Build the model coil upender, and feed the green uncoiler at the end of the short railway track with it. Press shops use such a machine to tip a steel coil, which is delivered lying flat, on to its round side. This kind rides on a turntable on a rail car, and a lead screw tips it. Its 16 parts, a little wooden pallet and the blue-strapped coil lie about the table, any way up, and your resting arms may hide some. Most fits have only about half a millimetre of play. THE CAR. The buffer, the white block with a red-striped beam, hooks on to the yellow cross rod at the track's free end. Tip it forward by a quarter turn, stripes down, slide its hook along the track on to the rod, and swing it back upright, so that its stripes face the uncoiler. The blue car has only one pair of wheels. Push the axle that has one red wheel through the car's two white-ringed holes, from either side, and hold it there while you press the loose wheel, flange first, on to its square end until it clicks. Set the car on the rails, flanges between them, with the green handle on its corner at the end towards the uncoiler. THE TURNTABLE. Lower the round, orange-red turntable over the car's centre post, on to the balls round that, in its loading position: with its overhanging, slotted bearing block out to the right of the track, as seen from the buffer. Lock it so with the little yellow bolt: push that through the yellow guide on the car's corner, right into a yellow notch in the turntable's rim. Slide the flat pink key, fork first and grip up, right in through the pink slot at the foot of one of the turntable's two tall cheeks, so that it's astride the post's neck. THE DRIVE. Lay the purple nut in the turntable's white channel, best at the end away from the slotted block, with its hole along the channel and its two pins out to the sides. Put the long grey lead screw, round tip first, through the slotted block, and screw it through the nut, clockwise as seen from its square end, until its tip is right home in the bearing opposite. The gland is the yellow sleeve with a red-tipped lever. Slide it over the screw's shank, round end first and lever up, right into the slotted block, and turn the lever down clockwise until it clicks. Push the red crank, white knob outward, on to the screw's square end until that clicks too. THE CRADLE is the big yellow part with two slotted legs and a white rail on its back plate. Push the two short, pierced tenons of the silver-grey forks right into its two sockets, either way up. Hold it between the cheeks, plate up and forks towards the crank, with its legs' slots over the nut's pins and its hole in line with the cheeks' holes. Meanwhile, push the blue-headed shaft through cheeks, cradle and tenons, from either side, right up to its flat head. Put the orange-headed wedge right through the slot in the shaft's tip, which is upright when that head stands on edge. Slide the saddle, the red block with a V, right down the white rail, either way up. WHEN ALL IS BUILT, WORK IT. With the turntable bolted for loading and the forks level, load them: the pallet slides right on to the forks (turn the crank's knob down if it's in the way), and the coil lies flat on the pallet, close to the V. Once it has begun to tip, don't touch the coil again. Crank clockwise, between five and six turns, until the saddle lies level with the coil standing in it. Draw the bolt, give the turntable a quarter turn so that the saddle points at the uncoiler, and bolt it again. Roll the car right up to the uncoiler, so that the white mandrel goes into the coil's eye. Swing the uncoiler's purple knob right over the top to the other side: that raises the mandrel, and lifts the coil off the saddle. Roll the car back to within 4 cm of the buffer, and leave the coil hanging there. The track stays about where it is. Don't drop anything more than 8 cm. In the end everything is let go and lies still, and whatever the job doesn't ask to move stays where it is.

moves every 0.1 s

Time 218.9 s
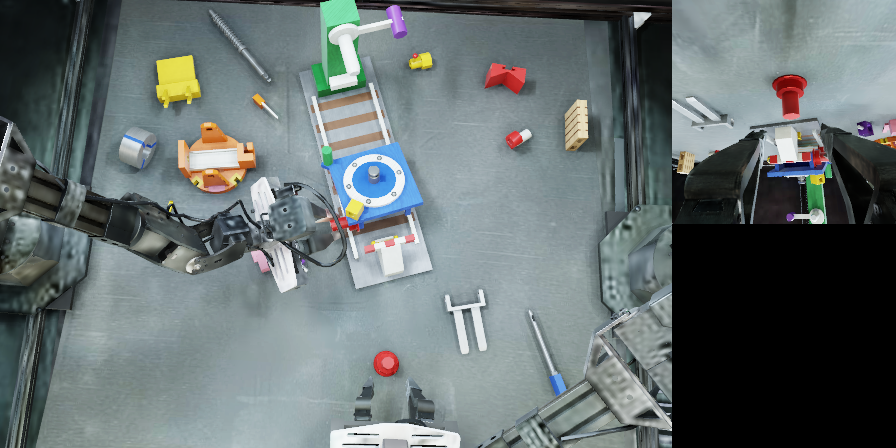C576 R520724254500580560400499502040 L504727307582548530469495595015

R499508508500498501500
R499511510500497501500
R499510511500497501500
R498504510
R497502511
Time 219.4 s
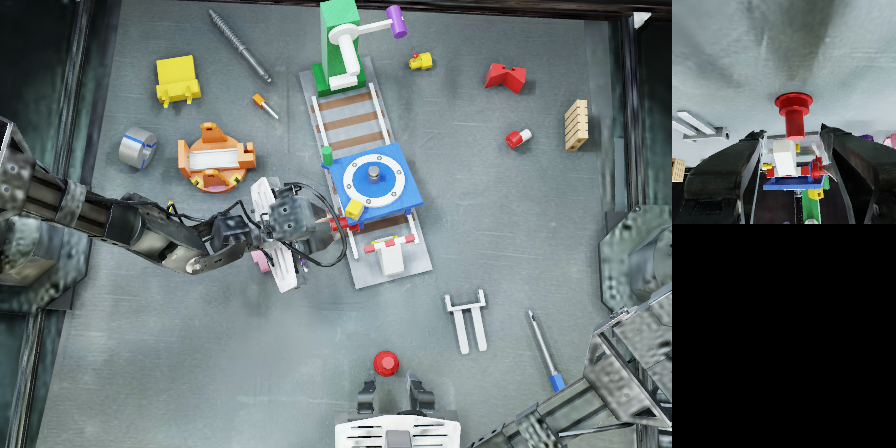C576 R520730256498580560400499498040 L504727307582548530469495595015

R497502510
R497501510
R497501509
R497501510
R497501510
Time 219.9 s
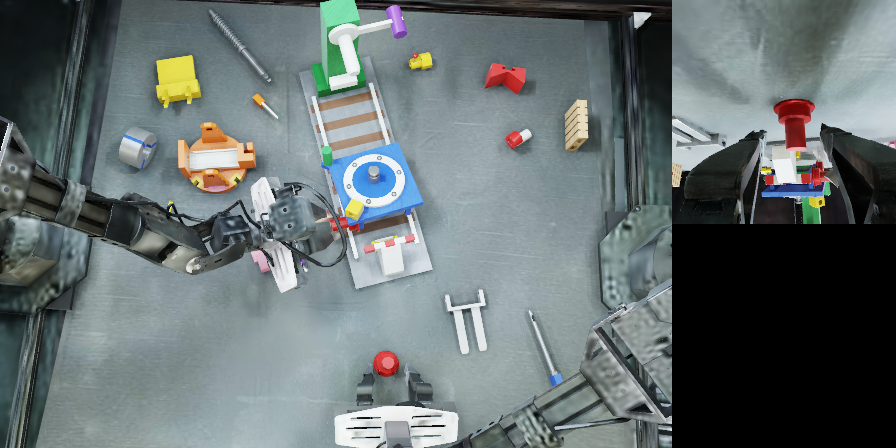C576 R520733259498580560400499498040 L504727307582548530469495595015

R497501509
R498499507
R498498505
R498496504
R498497504
R498496504
R498496504
R498496504
R498496504
R498496504
R498496504
R498496503
R498496504
R498496504
R498496504
R498496504
R498496504
R498496504
R498496504
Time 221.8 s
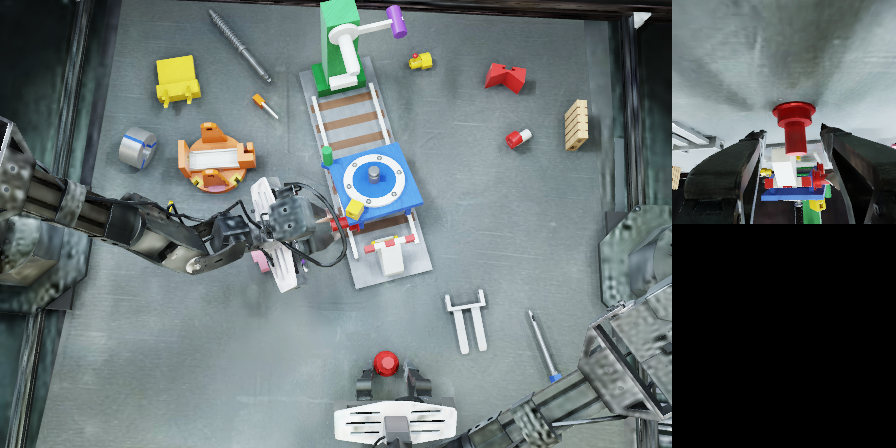C576 R520734260498580560400499498040 L504727307582548530469495595015

R498497503
R498496502
R499496500
R499496500
R500497500
R499497500
R499496500
R499494499
R499492499
R498493499
R499494498
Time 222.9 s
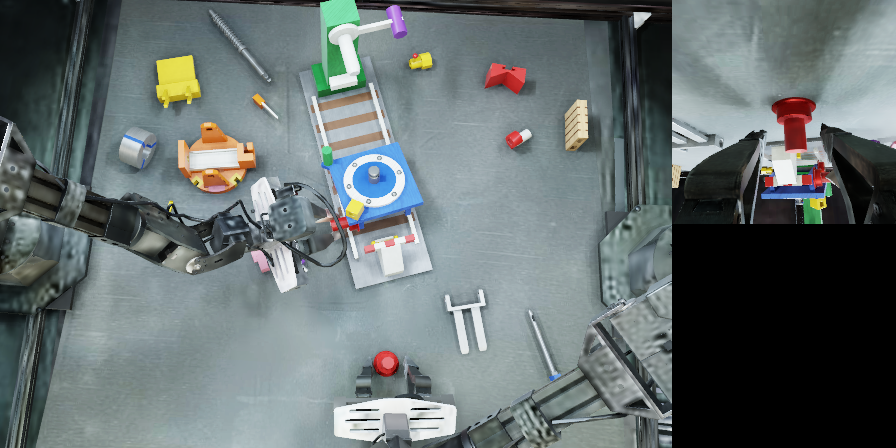C576 R520734261498579561400499498040 L504727307582548530469495595015

R498497499
R498499500
R499499499
R499498499
R499497499
R499498499
R499498500
R500498500
R499497500
R499498499
R499497499
R499498499
R499497499
R499498500
R499497499
R500498500
R499498499
R500498500
R499498500
R499497499
R499497499
R499497499
R499498499
R499497500
R499497499
R499497499
R500498500
R499497500500500501460
